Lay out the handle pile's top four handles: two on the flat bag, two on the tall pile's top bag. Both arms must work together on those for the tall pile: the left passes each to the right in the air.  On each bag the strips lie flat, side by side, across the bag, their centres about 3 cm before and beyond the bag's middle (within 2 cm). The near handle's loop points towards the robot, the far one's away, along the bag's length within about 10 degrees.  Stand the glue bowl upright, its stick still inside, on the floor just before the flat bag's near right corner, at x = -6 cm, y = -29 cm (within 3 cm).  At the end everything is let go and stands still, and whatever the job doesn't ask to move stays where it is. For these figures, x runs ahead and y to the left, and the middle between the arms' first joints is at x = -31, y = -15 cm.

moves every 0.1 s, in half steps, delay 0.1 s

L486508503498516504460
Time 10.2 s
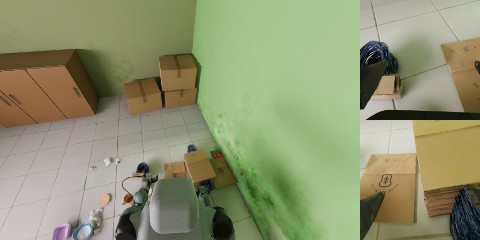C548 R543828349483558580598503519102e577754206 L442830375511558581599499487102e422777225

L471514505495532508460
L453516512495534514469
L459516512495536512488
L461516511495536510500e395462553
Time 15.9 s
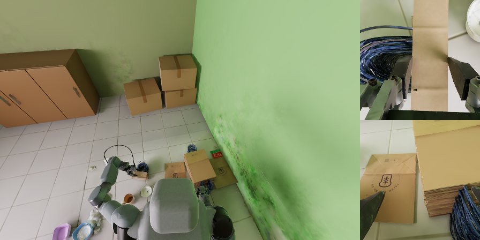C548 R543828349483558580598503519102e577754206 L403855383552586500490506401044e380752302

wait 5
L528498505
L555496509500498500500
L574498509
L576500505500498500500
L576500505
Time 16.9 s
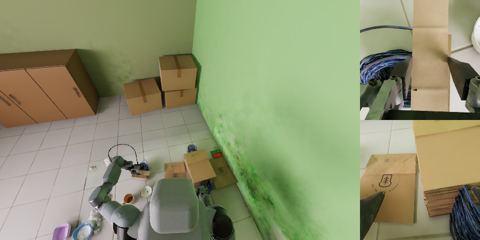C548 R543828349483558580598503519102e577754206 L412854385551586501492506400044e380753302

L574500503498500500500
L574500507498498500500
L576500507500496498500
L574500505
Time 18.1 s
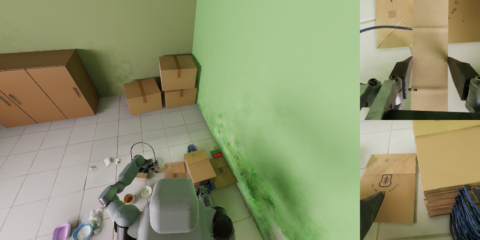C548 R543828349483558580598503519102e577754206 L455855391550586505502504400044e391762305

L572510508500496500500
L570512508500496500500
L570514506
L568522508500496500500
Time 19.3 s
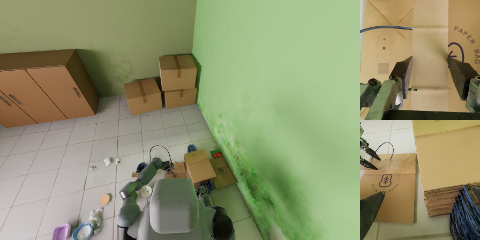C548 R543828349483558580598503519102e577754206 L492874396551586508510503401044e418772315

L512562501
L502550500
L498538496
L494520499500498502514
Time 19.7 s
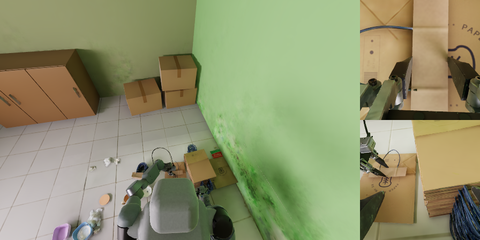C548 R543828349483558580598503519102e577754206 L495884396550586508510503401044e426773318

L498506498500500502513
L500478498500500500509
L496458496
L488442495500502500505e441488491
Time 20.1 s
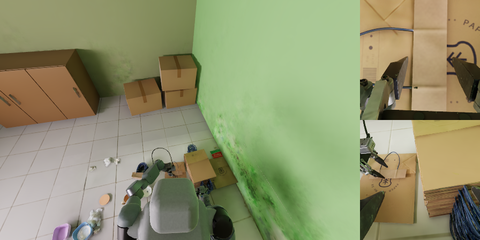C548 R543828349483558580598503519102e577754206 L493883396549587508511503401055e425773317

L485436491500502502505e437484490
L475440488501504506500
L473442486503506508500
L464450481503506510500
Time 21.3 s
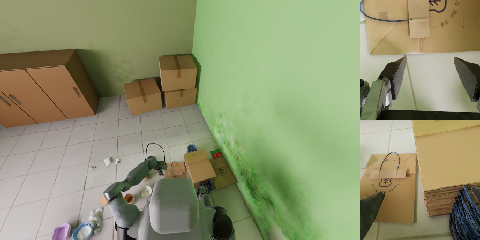C548 R543828349483558580598503519102e577754206 L465857387527596507504506400059e394761310

L439482490503506516500
L437486488503506516500e475486486
L435486490501504516500e477488486
L439488490501502516500
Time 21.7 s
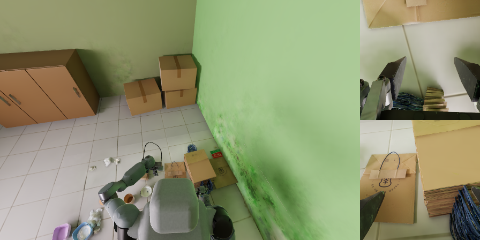C548 R543828349483558580598503519102e577754206 L449853385514599507499507400059e387756308

L434490492503504516500
L436492492501506516500
L432492492501504516500
L436492496503504514500
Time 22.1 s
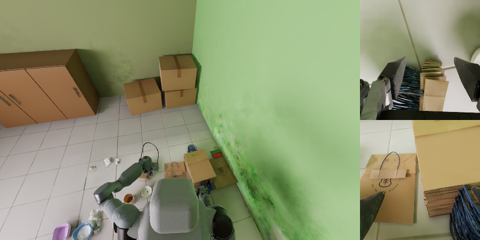C548 R543828349483558580598503519102e577754206 L435851383502600508495508400059e382752306

L432496494501504514500
L440498495499504512500
L448498497501504510500
L458498498501502508500
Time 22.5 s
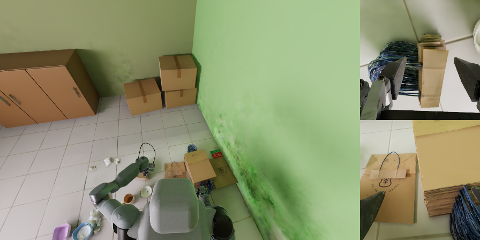C548 R543828349483558580598503519102e577754206 L422851383493599509492508401059e379749305

L476500498
L482500498e499504492
L480500498500502504500e497504490
L476502498
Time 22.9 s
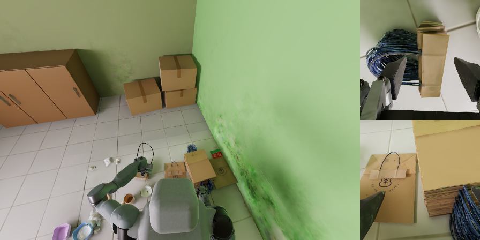C548 R543828349483558580598503519102e577754206 L418850383491599509491509401059e378748303

L484502499
L482502498500500502500
L484502497
L484502497500502502500
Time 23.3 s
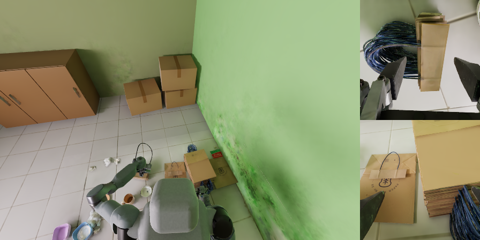C548 R543828349483558580598503519102e577754206 L415850383489599509491509401059e377747302

L484502497
L492502499
L496502498
hold
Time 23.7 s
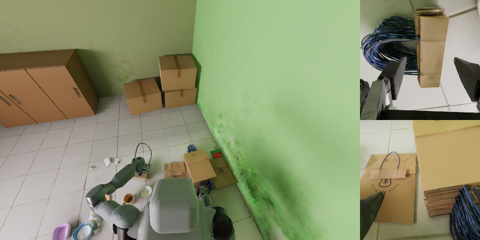C548 R543828349483558580598503519102e577754206 L413850382489599510490509401059e376747302

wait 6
L482524502
L464546503
L462560497
L472562499
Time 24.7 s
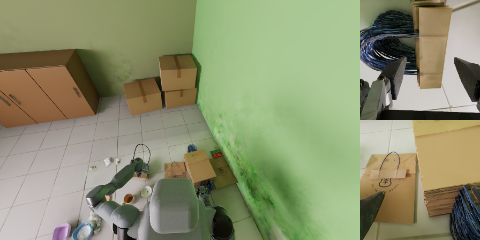C548 R543828349483558580598503519102e577754206 L408856383489599510489509401059e376748301

L484554499
L490544495
L496532496
L500524498
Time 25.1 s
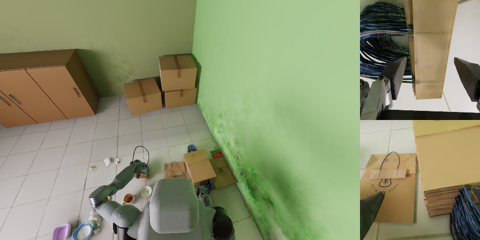C548 R543828349483558580598503519102e577754206 L405866383489599510490509401059e379751301

L500512498500498500477
L500504498500500500477
L502502500500500500485
L502500500500500500494
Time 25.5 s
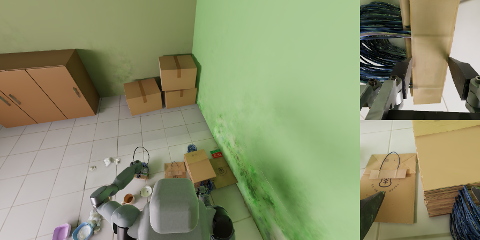C548 R543828349483558580598503519102e577754206 L405868383489599510490509401044e380752301

L502500500500500500494
L502500500500500500494
L502482500500500500504
L502464500
L500444504
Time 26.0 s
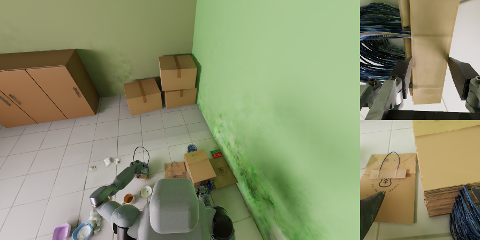C548 R543828349483558580598503519102e577754206 L405866382489599509490508401044e379752301

L501434506
L503456506
L504484504
hold
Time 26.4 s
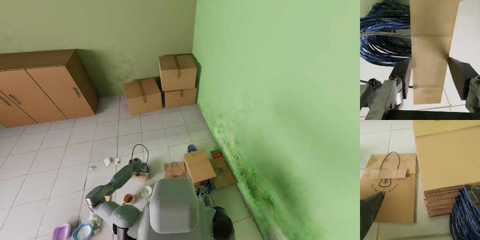C548 R543828349483558580598503519102e577754206 L405857383489599510490509401044e376748300

hold
hold
L528498499498512500500
L558496497496526500500
L578496501496532498500
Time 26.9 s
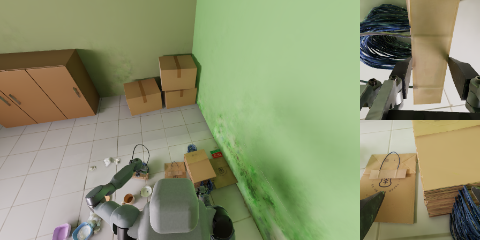C548 R543828349483558580598503519102e577754206 L408857382489599509485507401044e376748301

L576496501496530498500
L572498500496530500500
L574498501496532498500
L574500501496532498500
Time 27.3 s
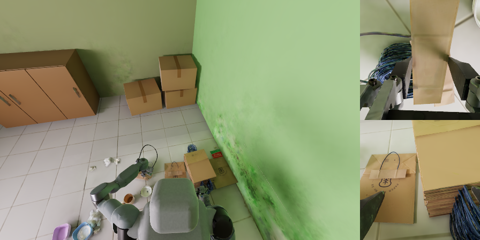C548 R543828349483558580598503519102e577754206 L423856382492599508463504407044e380749306

L570502502496530500500
L572504500496530498500
L570504500496530498500
L566504500496530500500
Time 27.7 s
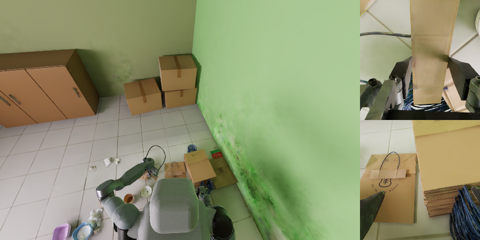C548 R543828349483558580598503519102e577754206 L439857381495600506441502419044e386752313

L570504502498530500500
L570506502498530500500
L568508498496530500500e537498539
L568508500496530500500e538496542
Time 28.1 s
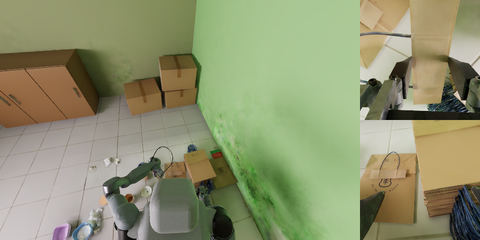C548 R543828349483558580598503519102e577754206 L452858380497600504427501432044e393753318

L566506504496530500500
L568508502496530498500
L566508502496530500500
L564510502496530500500
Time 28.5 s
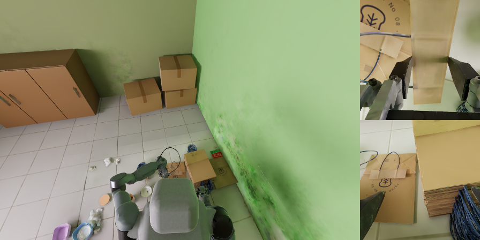C548 R543828349483558580598503519102e577754206 L469860380499600501412499452044e402754326

L568508502496528500500
L536506503498540500500
L510500505500552500500e508474525
L491500507502568502500e498462526
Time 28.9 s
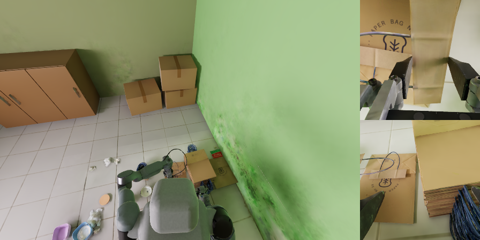C548 R543828349483558580598503519102e577754206 L478861379500600499403500476044e409753331

L493498507502582502500
L496498502500584500500
L498498502500584500500
L498498500500584502500e548360589
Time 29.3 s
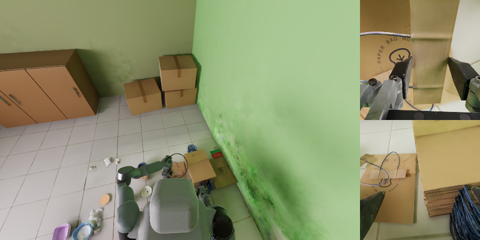C548 R543828349483558580598503519102e577754206 L478862379501600500406501535044e410744337

L485496509503588506500e563368578
L477496510503576506500
L482498502502560504500
L518518502500544498500e554470523
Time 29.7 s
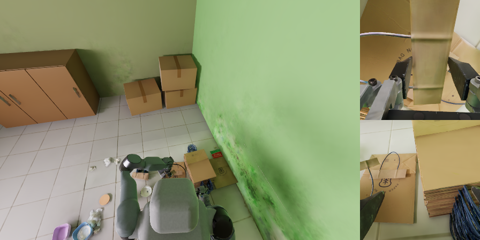C548 R543828349483558580598503519102e577754206 L477862380500600501441499581044e420725349

L544538502501532492500e571494518
L545548508501532492500
L535552507501534492500
L540556506501536490500
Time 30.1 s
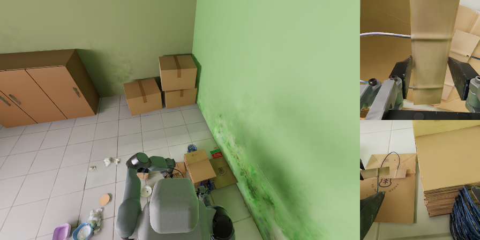C548 R543828349483558580598503519102e577754206 L486869379506600500465502594044e431724352

L536558503501536488500
L528558506501526492500e528560484
L519558508500516496500e520566478
L518546506500506496500
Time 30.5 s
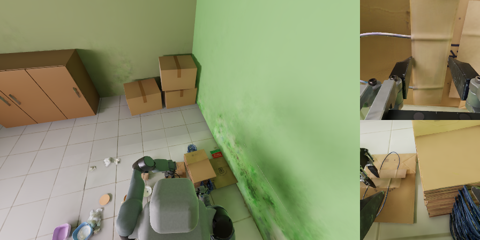C548 R543828349483558580598503519102e577754206 L493881380513599498488504599044e439733350

L510534505
L501516506502500500514
L500504502502500500513e485516491
L498476502500500500509e466496499
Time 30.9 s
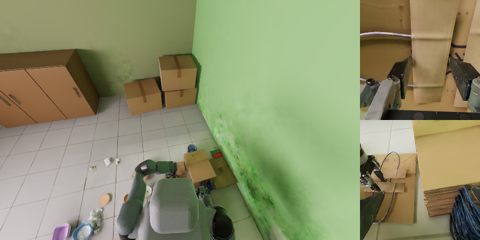C548 R543828349483558580598503519102e577754206 L494886380514599498490503599050e441739347

L498454496
L490438503500500500505
L478434504502502502505
L462440503501502506500
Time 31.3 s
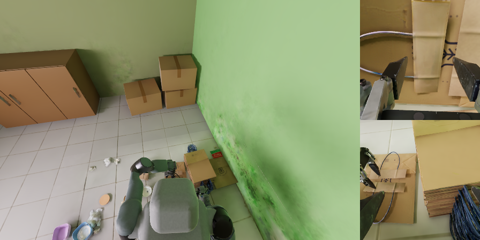C548 R543828349483558580598503519102e577754206 L491876381513599498489503599059e432733349

L458446502503502508500e455456506
L449454503505504510500e458460502
L448458501503504510500
L444460503503504512500
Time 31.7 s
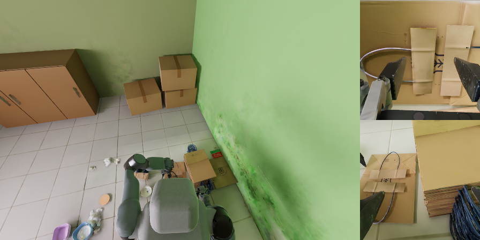C548 R543828349483558580598503519102e577754206 L481867381507600500490500600059e425725350

L437464506505504514500
L435470506507504515500
L435472504505506514500
L432476502505506514500e497454506
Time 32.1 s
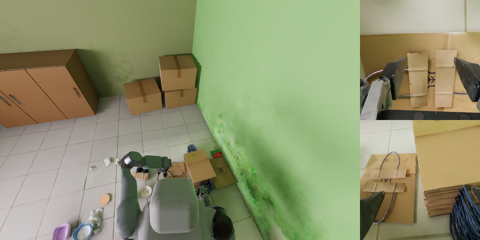C548 R543828349483558580598503519102e577754206 L469861382497600504493496600059e420717351

L431478504507504517500e503452506
L429480504506504519500
L434482502505506516500
L430484502505506516500
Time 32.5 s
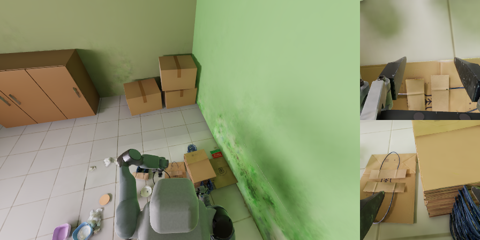C548 R543828349483558580598503519102e577754206 L455857383485599508497491600059e419709351

L426486501507504517500e508466503
L428488500507504515500e516466505
L428488502505506516500
L428490500505504516500
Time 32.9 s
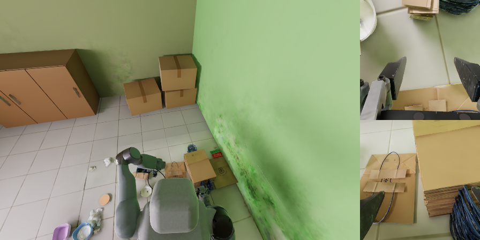C548 R543828349483558580598503519102e577754206 L440854383475596513501487599059e420704352

L430492502505504516500
L428494500505504514500e512482503
L428494502505504514500e516480503
L456494500503502508500
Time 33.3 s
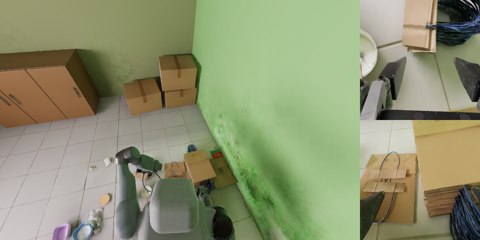C548 R543828349483558580598503519102e577754206 L425853383465592517505484599059e420701352

L464496501501502506500
L458496500501502508500e512490503
L454496500503502508500e516490503
L474496502
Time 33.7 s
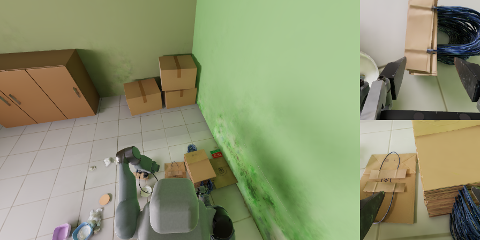C548 R543828349483558580598503519102e577754206 L416853383460590519507483598059e421700352

L480498500
L480498502502500502500
L476498502e512494503
L482498500500502504500e518494504
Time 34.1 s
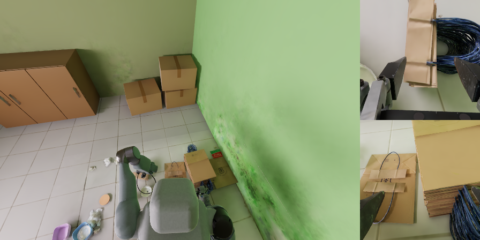C548 R543828349483558580598503519102e577754206 L411853383458589520508482598059e421699352

L484496503
L486498503
L486498503502500502500
L484498503
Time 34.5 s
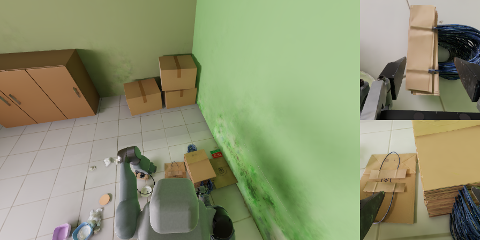C548 R543828349483558580598503519102e577754206 L408852383457588520510482598059e423698352

L490498501
L496500502e512498503
Le514498503
L500498504
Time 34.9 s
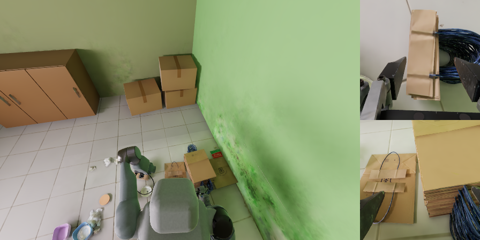C548 R543828349483558580598503519102e577754206 L407853382457588520509482598059e423698352

L499496506
L500498504
hold
hold
